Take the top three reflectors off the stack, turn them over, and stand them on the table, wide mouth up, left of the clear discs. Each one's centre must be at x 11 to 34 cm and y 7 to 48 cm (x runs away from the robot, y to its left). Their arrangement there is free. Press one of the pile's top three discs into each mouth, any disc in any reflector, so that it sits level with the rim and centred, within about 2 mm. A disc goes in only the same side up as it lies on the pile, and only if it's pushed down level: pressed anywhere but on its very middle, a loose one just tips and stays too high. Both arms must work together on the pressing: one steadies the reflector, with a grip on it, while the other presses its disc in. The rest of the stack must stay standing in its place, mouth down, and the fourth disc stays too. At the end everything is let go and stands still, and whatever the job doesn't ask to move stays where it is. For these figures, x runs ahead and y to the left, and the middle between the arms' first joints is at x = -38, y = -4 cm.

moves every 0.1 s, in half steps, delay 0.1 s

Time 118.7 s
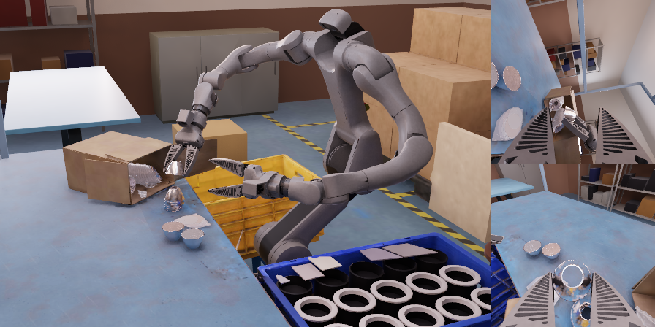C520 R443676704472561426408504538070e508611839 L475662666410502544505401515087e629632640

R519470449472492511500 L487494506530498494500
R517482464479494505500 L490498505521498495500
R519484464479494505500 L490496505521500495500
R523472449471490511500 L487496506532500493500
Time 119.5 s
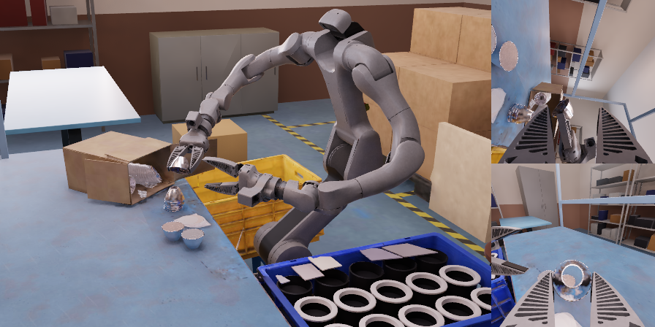C520 R449666688475531408404502527070e514621838 L471660668410493542498402480087e624636642

R521482461479494505500 L490498505521500495500
R523472449471492511500 L485496507530500494500
R518482462479494505500 L489498507520500497500
R518480462481494506500 L483498506518500496500
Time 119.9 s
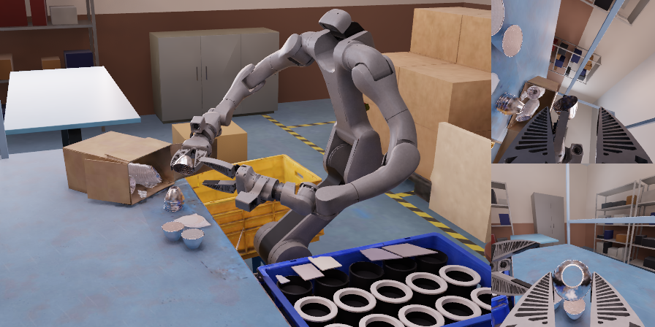C520 R453662680478514403402501522070e516629832 L469660669409489540494408462087e622638643

R519472454475492510500 L477496511521500495500
R519478460478494507500 L478496507517498495500
R509490480489498500500 L473498505507498498500
R502496494 L467498509
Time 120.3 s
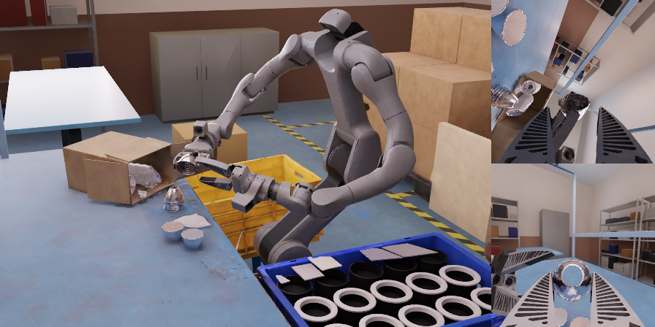C520 R456658672482500402402499518070e517635825 L465659671409487539492413451087e619640645

L468496507
L472500507
L478502507
L482502504
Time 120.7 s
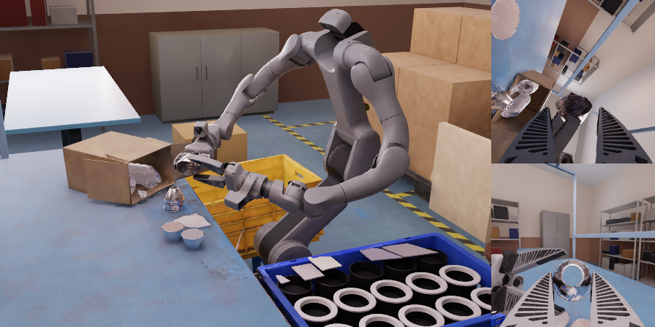C520 R456658672482500402402499518070e517636825 L460657673409486539492414450087e615642645

L484504503
L487504502
L487504502
L486504503
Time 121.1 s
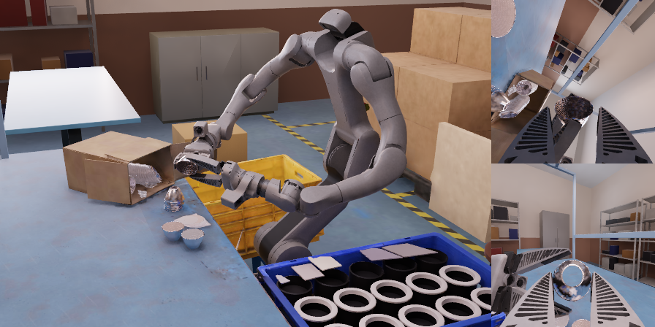C520 R456658672482500402402499518070e517636825 L457657674409486539492414450087e613643646

L487506502
L492506499
L496506499
L498506499
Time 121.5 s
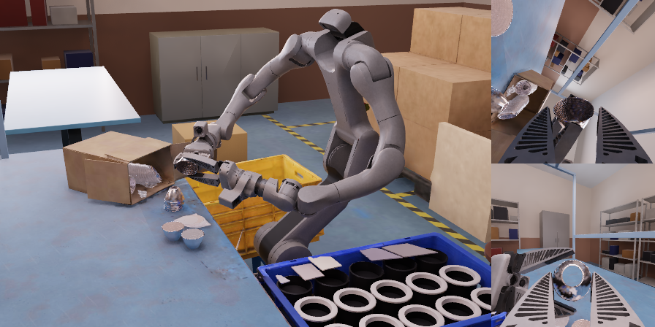C520 R456658672482500402402499518070e517636825 L456657674409486539492414450087e612643646

L498506499
L496506499
hold
hold
hold
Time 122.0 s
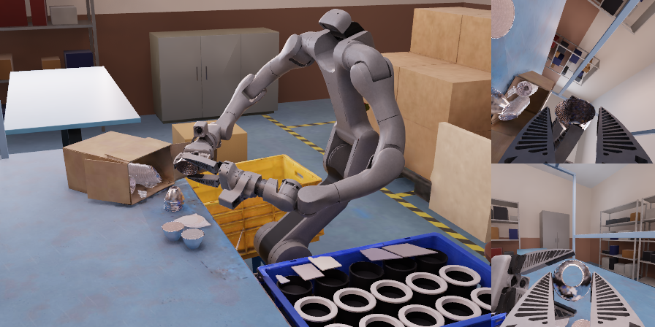C520 R456658672482500402402499518070e517636825 L456657674409487539492413451087e612643646

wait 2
L501500498500500500495
L499502496500500500495
L499500496500500500491
L501500498500500500491
L502498501500500500491
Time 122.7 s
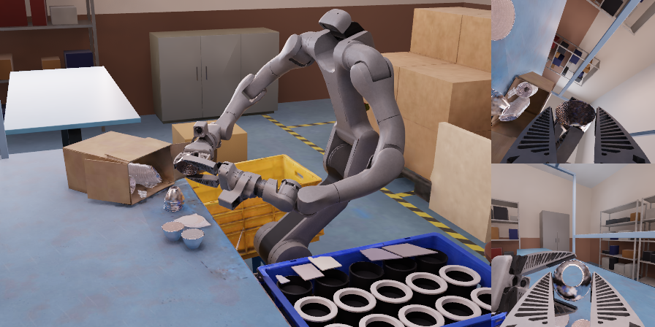C520 R456658672482500402402499518070e517636825 L455658673409487538492413451074e611643646

L502498501500500500491
L502498501500500500491
L502500501500500500491
L502500501500500500495
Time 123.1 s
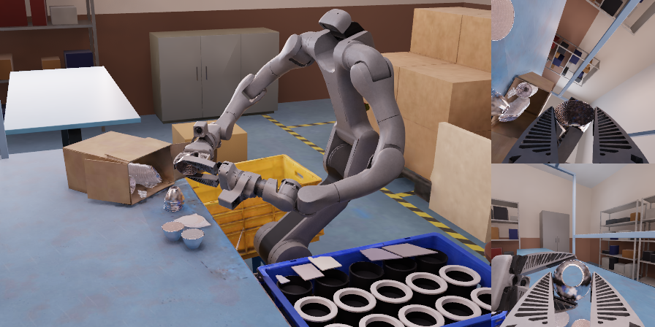C520 R456658672482500402402500518070e517636825 L455657673409487538492413451071e612643646

R500500500502500501515 L502500501500500500495
R500500500502500501515 L502500501500500500495
R500502500500500500510 L500500500500500500506
R497502501
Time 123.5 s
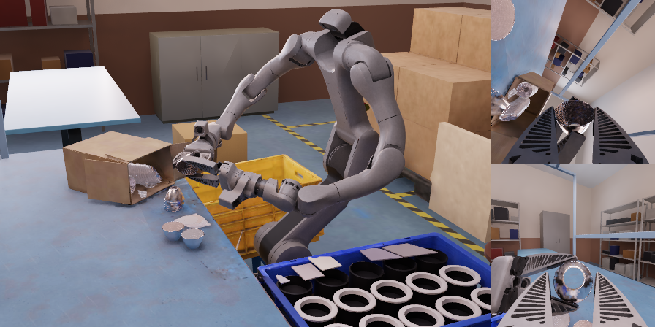C520 R456657672483500402402500517082e517636825 L455658674409487538492413451071e612643646

hold
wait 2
R503500516 L500506489493500502500
R506500530 L497514478486500503500
R507504545 L500518470475502506500
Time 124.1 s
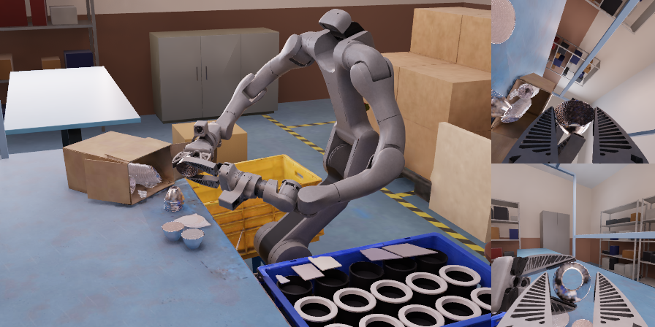C520 R456657674483500402402499517083e518635826 L455659672409488539492412454071e611642645

R509506552503500499500 L505518468465502508500
R506510549513502498500 L510518466462502510500
R502514541523502496500 L514520469463502508500
R496524535525502494500 L517520470463500508500
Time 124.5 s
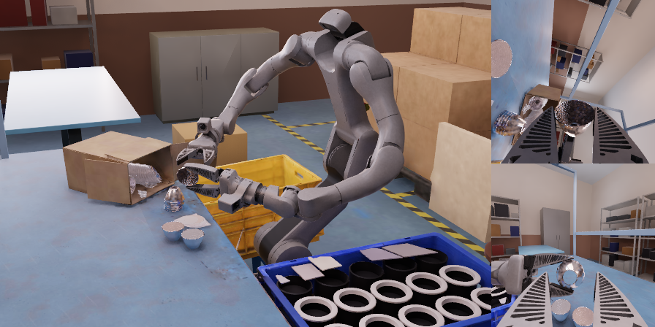C520 R459659682483505402402500517083e519630834 L457664666410493542497403477071e610639640

R492526529525502496500 L519520473465500508500
R491532518525504496500 L519524471465500508500
R490534511525504496500 L518524468463500508500
R490534505525502494500 L518522468463500508500
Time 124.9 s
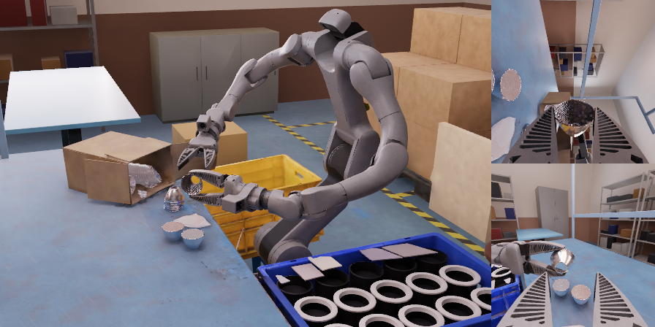C520 R459666687482525405402500519083e517623839 L461669660410500544503400507071e612635636

R489534502525502494500 L519520471463500508500
R488532498525502496500e481500482 L519522471463500508500
R491532497525502496500e479504475 L519522471463500508500
R498538495525502494500 L520522469463500508500
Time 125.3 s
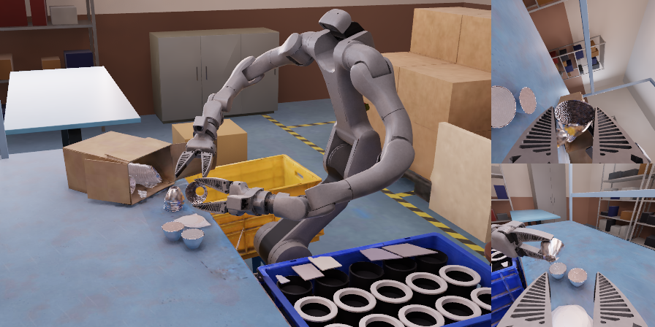C520 R457674687481543412402500521083e513621836 L465674655410507544509406533071e615631634

R494534493524502494500 L519522471462500510500
R492530493523502496500 L519522471462500510500
R494532493525502496500 L521520472463500508500
R494534493525500494500 L521520472463502508500
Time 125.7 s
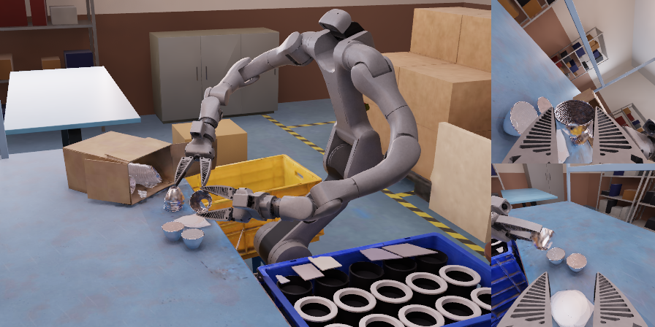C520 R456681687482557420403501522083e508622830 L468679649410513542514417554071e618628633

R492532493524500494500 L520522473465502508500e518496504
R491532495523502496500 L519522473464500510500e519500507
R496534494525502496500 L520522475464500510500
R498534495525502494500 L522522476463500508500
